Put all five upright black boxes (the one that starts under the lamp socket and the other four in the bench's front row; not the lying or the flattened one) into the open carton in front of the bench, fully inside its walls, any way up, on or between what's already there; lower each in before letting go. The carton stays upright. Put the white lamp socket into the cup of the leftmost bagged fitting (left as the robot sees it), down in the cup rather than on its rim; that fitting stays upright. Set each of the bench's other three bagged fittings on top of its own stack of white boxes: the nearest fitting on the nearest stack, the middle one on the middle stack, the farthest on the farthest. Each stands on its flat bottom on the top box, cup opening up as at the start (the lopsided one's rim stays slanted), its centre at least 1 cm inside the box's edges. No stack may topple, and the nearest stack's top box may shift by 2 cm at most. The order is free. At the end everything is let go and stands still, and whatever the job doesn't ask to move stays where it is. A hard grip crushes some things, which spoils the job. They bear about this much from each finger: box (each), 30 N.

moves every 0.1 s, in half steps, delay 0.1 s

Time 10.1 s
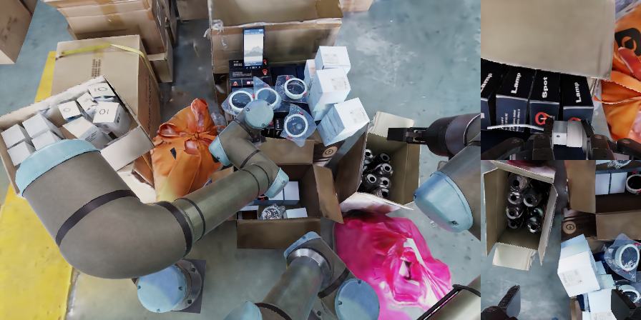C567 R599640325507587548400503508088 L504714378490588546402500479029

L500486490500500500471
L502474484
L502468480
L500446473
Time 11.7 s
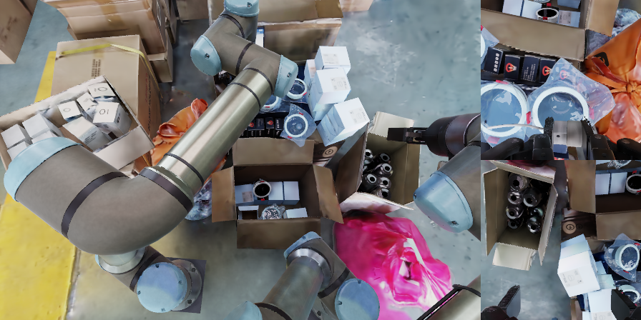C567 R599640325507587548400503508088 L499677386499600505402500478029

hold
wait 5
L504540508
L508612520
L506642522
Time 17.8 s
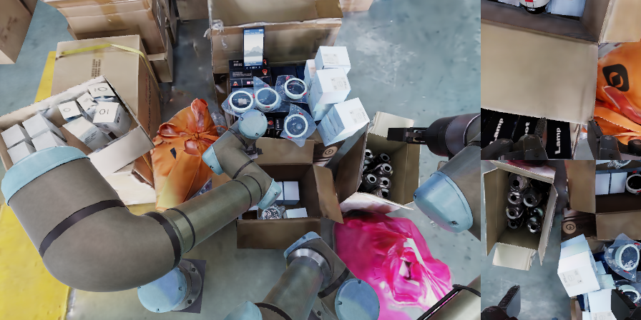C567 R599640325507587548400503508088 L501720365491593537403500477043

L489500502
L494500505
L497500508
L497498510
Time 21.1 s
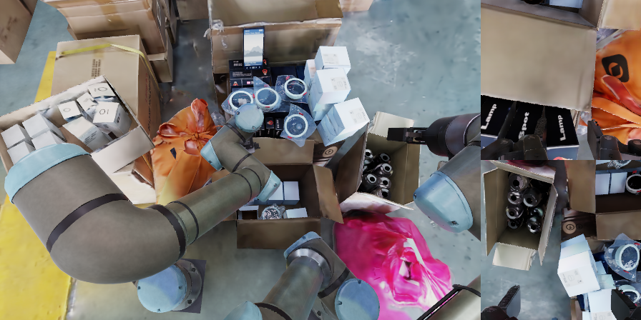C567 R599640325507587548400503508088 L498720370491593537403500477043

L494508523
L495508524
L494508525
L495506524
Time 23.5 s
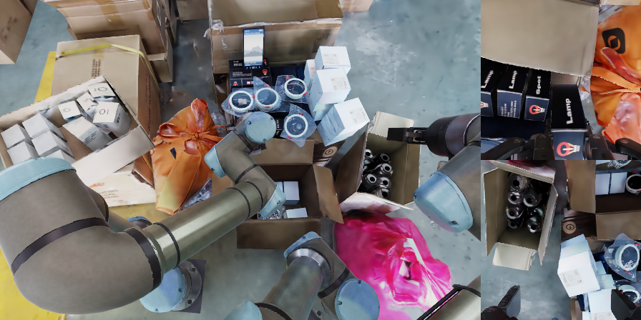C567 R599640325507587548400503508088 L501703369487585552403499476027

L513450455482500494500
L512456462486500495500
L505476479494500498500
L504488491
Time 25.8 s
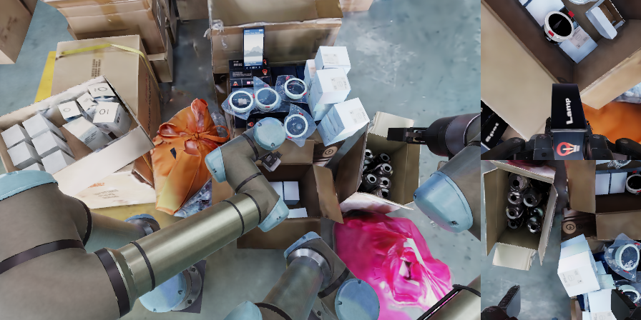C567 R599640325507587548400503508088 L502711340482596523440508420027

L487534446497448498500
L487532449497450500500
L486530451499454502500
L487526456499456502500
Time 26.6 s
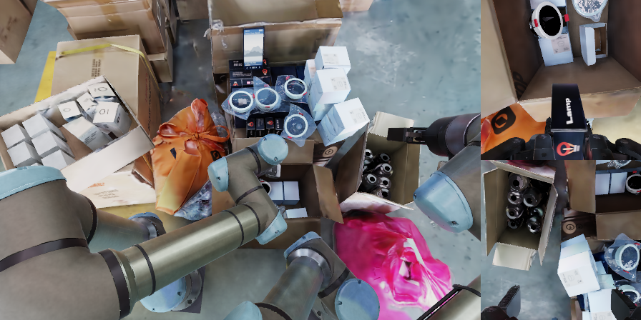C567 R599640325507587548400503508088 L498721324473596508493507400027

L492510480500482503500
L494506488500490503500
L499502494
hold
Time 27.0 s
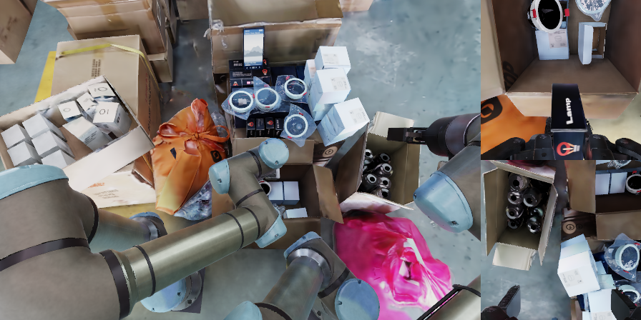C567 R599640325507587548400503508088 L497723321471596506503507400027

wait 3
L505510504
L516534512
L532572523
L541610532
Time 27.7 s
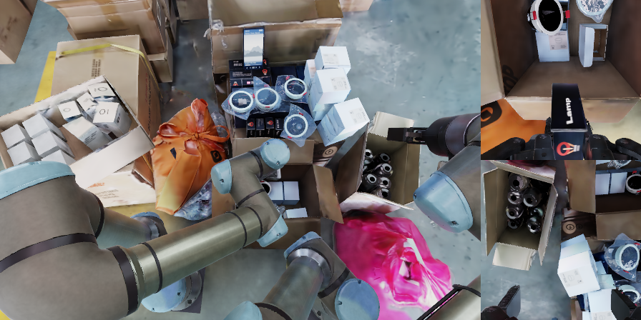C567 R599640325507587548400503508088 L499727322471596506504507400027

L543642536500498500500
L535664533
L525678528
L509680519
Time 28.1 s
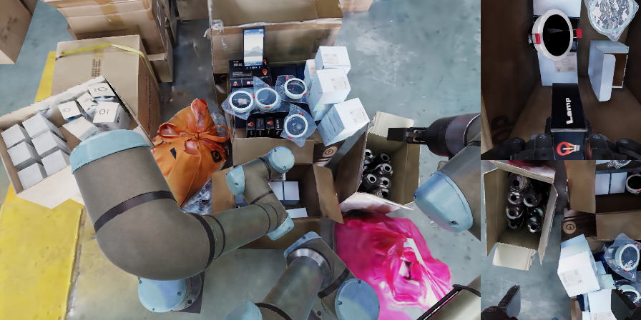C567 R599640325507587548400503508088 L506752328471596506504507400027

L495668511
L485646504
L482614497
L485572497
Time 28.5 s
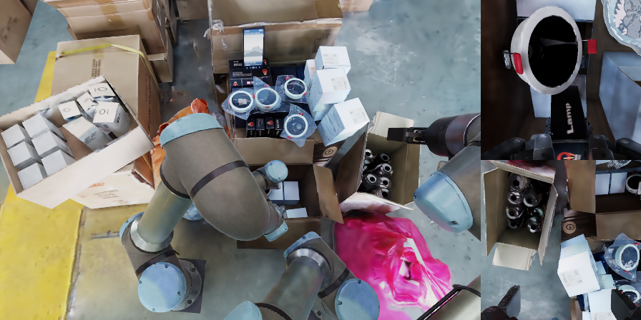C567 R599640325507587548400503508088 L506782330471596506504507400027

L491532499
L497508500
hold
hold
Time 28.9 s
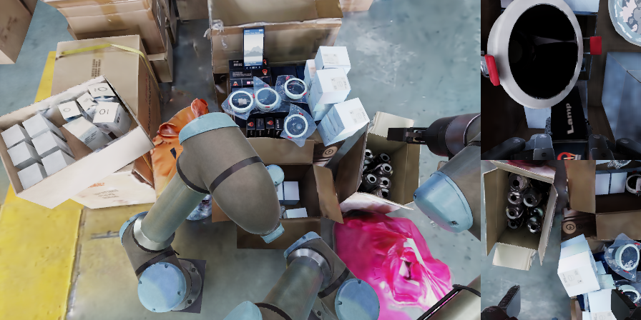C567 R599640325507587548400503508088 L505788330471596505504507400027

hold
L499500502500498500511
L500498500500498500511
L498498499500498500511
hold
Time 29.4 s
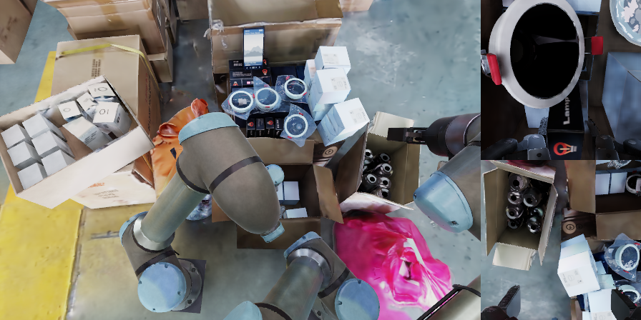C567 R599640325507587548400503508088 L504788330471596505505507400038

L500486500
L502474501
L500454500
L498444499
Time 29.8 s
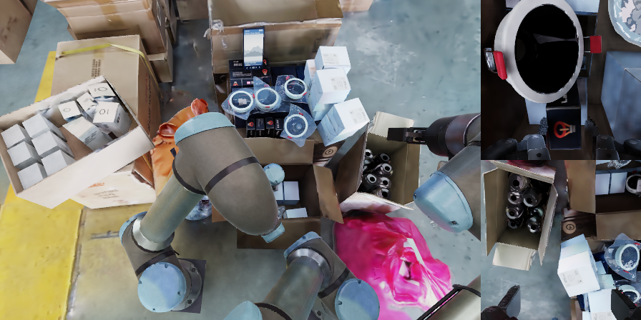C567 R599640325507587548400503508088 L505785330471596505505507400038

L500414497
L501392496
L501374496
L499376494
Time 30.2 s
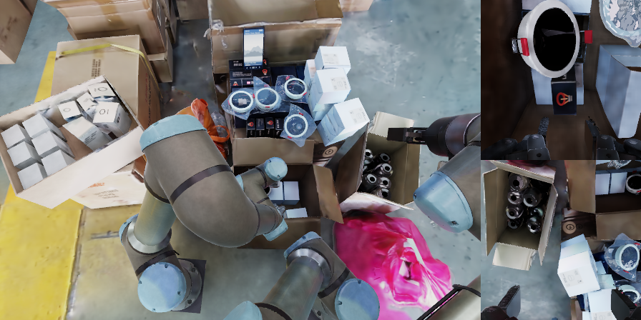C567 R599640325507587548400503508088 L504769329471595505505507400038

L501376496
L502376494
L500374493
L497374493
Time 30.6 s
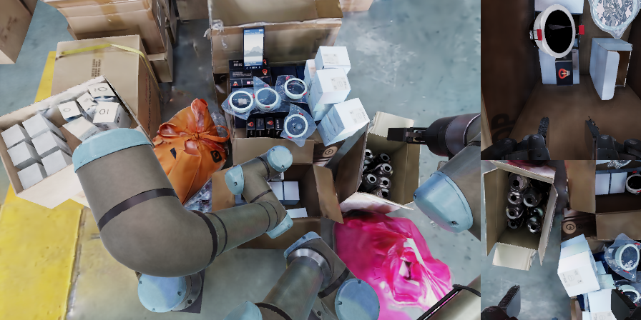C567 R599640325507587548400503508088 L504747328471595505505507400038

L489376492
L480378490
L466382485
L459384485
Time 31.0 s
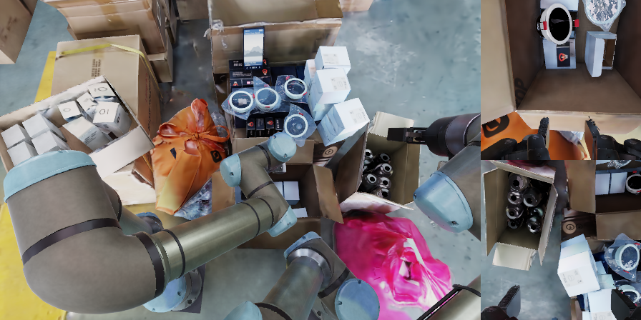C567 R599640325507587548400503508088 L502724326471595505505507400038

L444392482
L435396480
L423406477
L419412476
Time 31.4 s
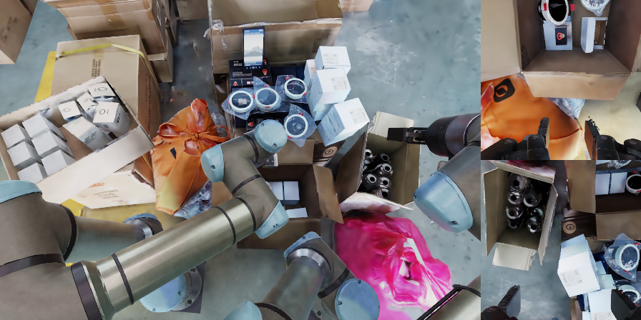C567 R599640325507587548400503508088 L491705323471596505505507400038

L411418473
L408420473
L412426476
L418432478
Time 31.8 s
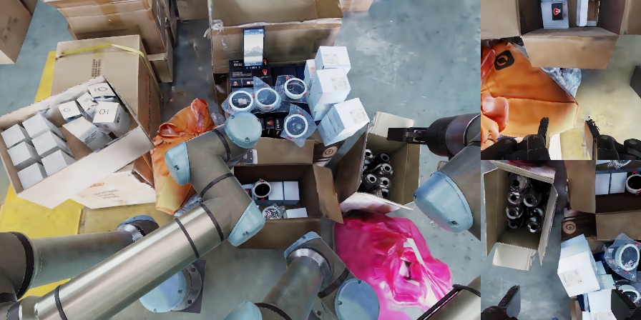C567 R599640325507587548400503508088 L476690318471596505505507400038

L432444481
L443454483
L467474491
L485490497
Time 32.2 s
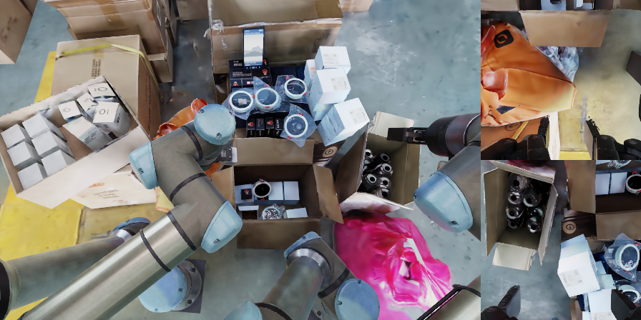C567 R599640325507587548400503508088 L464680315471596505505507400038

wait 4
R502502501
R501508506499502502500
R502516511496506502500
R500528520495510504500
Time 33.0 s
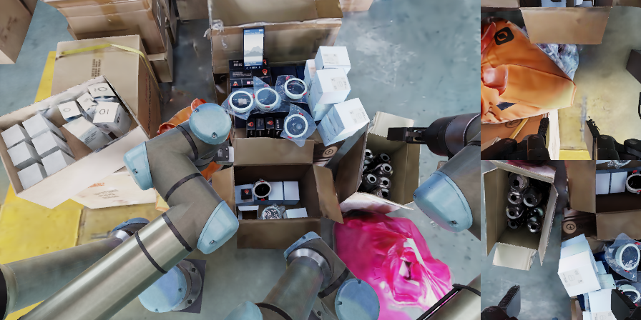C567 R599640325507587548400503509088 L463680314471596505505507400038

R501536526492514504500
R500546534491516506500
R496552539489518505500
R492560546490520503500
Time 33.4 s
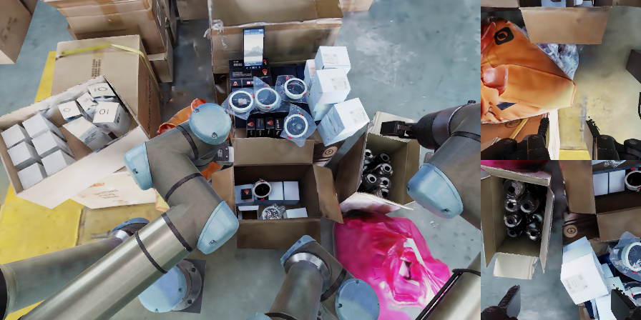C567 R599647330508590543402501517088 L463680314471596505505507400038

R485564551492524501500
R477570555492526501500
R468574558494528501500
R459576560496528499500
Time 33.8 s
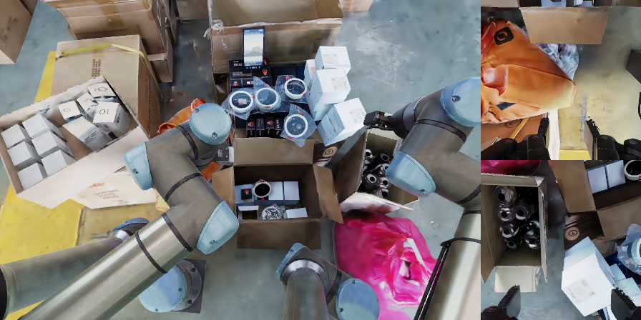C567 R596658340513592537405501532088 L463680314471596505505507400038

R452578559498528496500
R443578558501528496500
R436580555505530494500
R428580549506530495500
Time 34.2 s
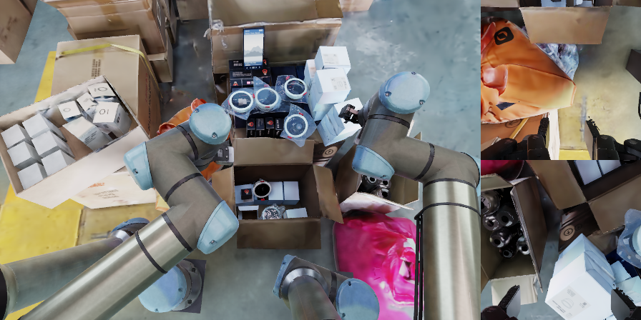C567 R588672351522592533413503549088 L463680314471596505505507400038

R422576543507528493500
R420572536512526494500
R416568531515524493500
R418564522516524494500
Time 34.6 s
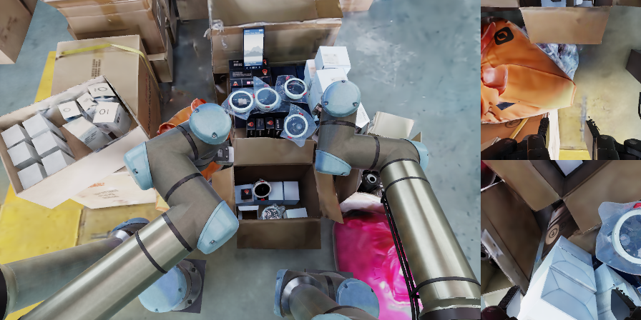C567 R574686358531589534423503563088 L463680314471596505505507400038

R421558517515522496500
R427552509515518496500
R434546506515514496500
R443538501514512498500
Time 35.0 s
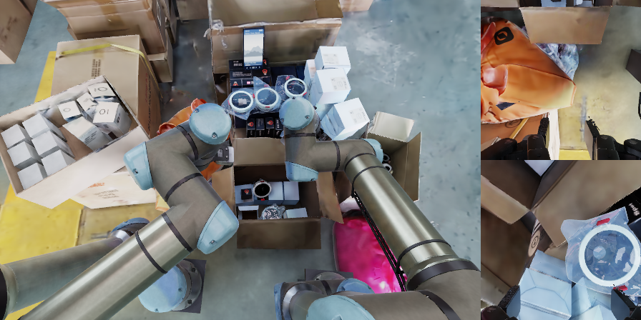C567 R559696361538584538432498573088 L463680314471596505505507400038

R454530499511512498500
R465522497508508499500
R478514499506504499500
R491508499
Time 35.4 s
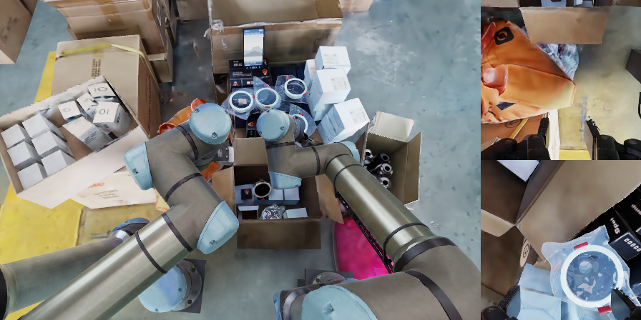C567 R551701361542581541436493577088 L463680314471596505505507400038

hold
hold
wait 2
R504508505
R514528518500494500500
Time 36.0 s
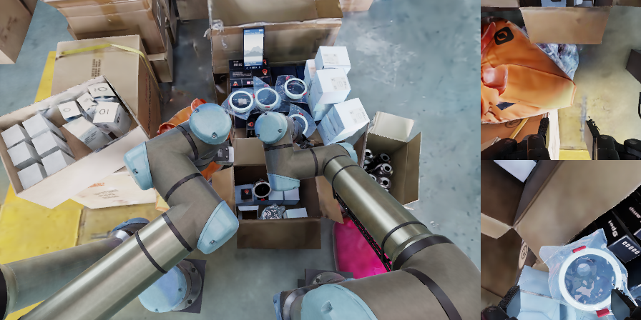C567 R551701361542580542437493577088 L463680314471596505505507400038

R529550531500486500500
R540564536500480500500
R541558532501482498500
R529542521501488498500
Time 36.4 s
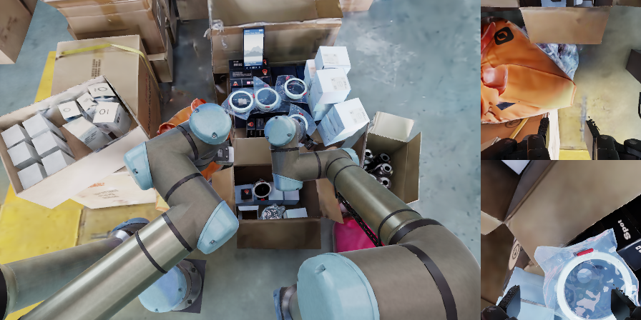C567 R556710366538580546430492571088 L463680314471596505505507400038

R513520509
R503506502
hold
hold
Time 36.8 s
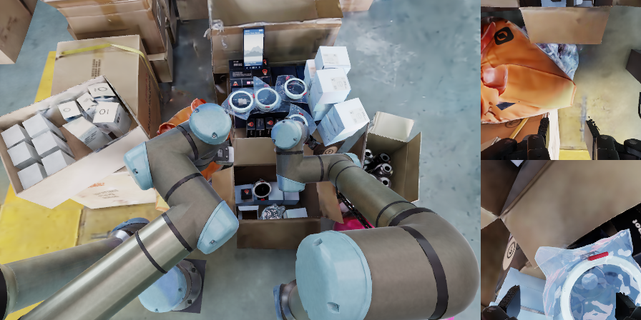C567 R558714368537580548428493569088 L463680314471596505505507400038

hold
R500500500500500500460
R500500500500500500460
R500498500498500499460
R500498500500500500460
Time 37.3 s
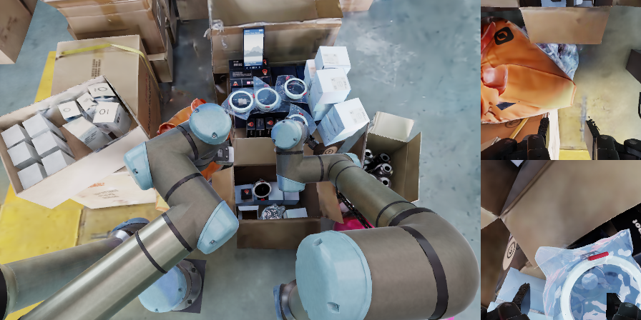C567 R558714368537580547428493569064 L463680314471596505505507400038

R502496501500500500460
R502496501502500501460
R500498500500500500470
R500498500500500500484
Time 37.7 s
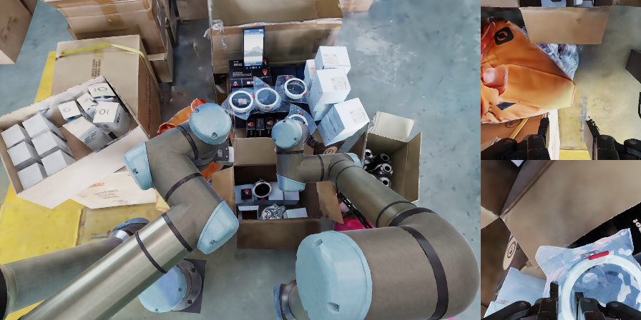C567 R559713368537580547428493569014 L463680314471596505505507400038

R500498500500500500488
R500498500500500500489
R501490496500500500489
R500480493
R501466486
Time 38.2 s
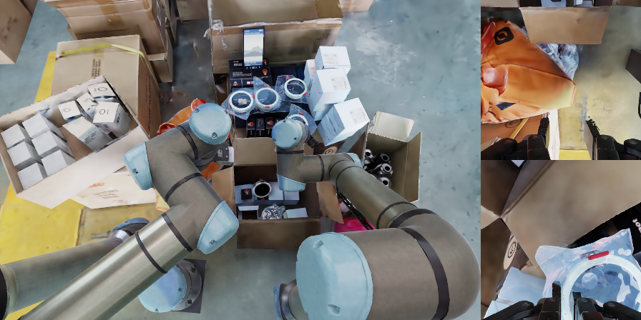C567 R559713368537580547428493569012 L463680314471596505505507400038

R501460481
R499438470
R499422460
R501404451
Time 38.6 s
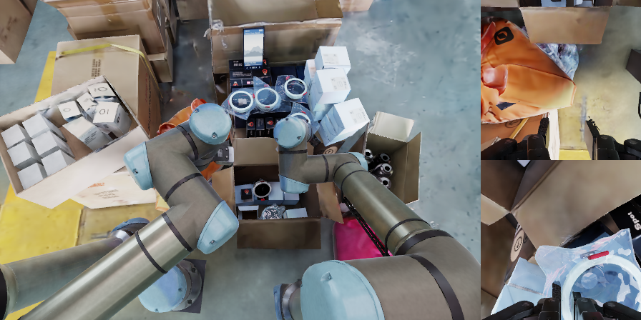C567 R559704364537580547428493569012 L463680314471596505505507400038

R502400450503500500490
R525398459504500501490
R545402468506500502490
R572412485506500502490
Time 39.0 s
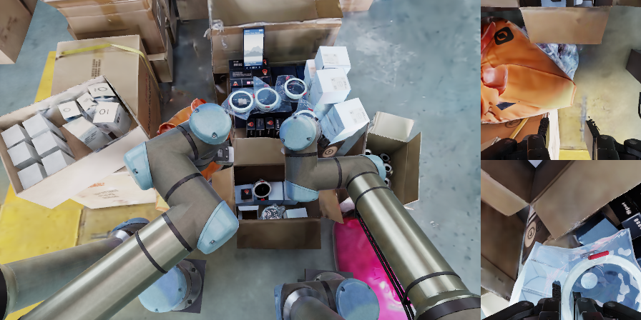C567 R561686355537579548428492568012 L463680314471596505505507400038

R580418491506500502490
R590426498506500502490
R592426499
R588434502504500501490
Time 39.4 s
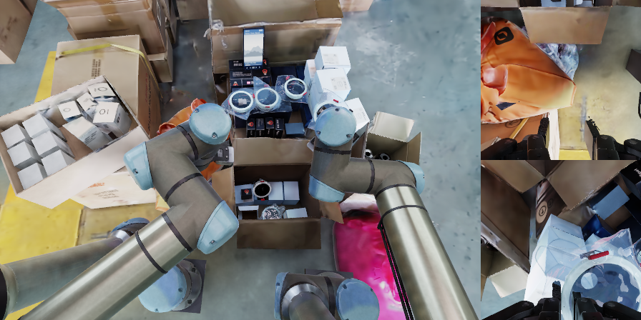C567 R576672354536578551428488568011 L463680314471596505505507400038

R584438504504500501490
R568452502
R558458502503500502490
R532476501
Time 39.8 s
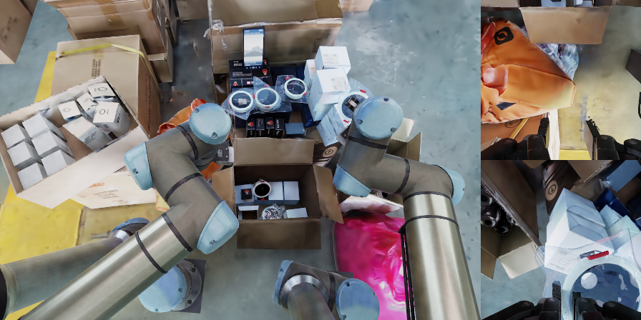C567 R590662354535577553428486568011 L463680314471596505505507400038

R514488501
hold
hold
R512526524
R536576560
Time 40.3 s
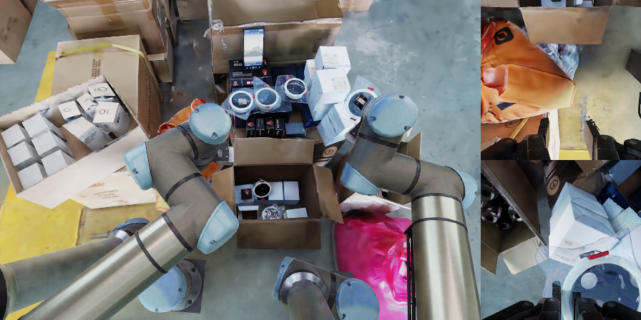C567 R593660354535577554428485568011 L463680314471596505505507400038

R545602572
R529570545
R508524513
hold
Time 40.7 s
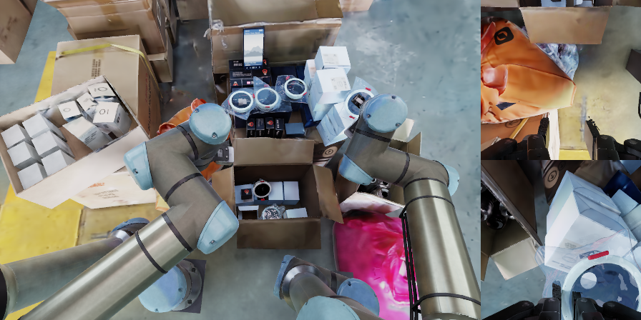C567 R599672364535577554428485568011 L463680314471596505505507400038

hold
hold
R500502500502500501519
R500500500502500501519
R500500500500500500519
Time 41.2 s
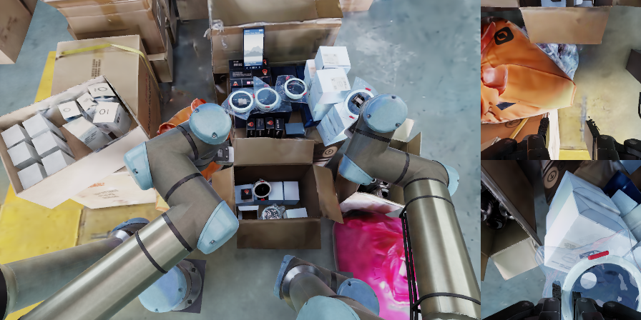C567 R599672364534577554428485568016 L463680314471596505505507400038

R500498500500500500509
R496488495
R491482489
R478466482
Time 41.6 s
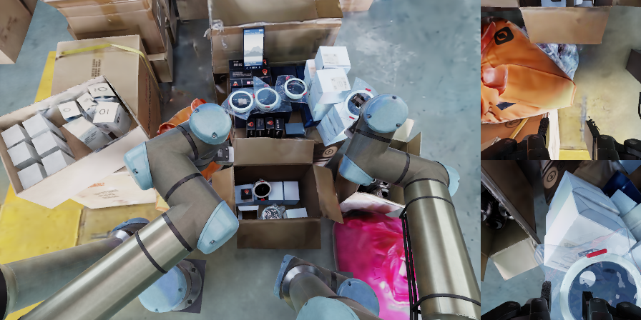C567 R598672363534577554428485568030 L463680314471596505505507400038

R470456483
R449442493494492501500
R433438501489482502500
R421438510485476504500
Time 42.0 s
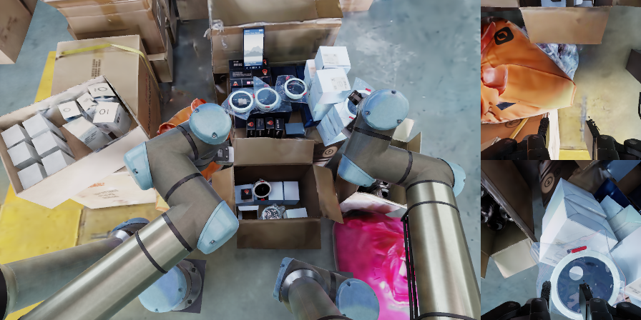C567 R592664361533578553426486566030 L463680314471596505505507400038

R425446512485478504500
R439456513488482503500
R450464511489486502500
R473482507494492501500
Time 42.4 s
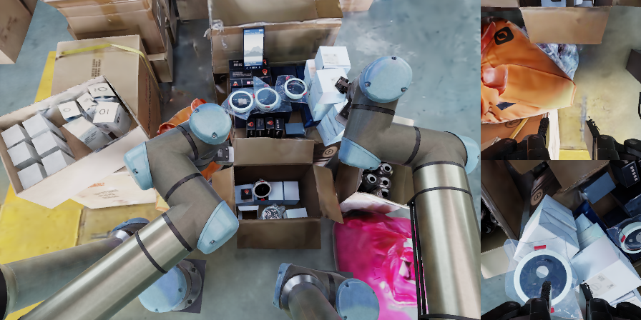C567 R579654363524583550419490557030 L463680314471596505505507400038

R488492503
R500502500
hold
hold
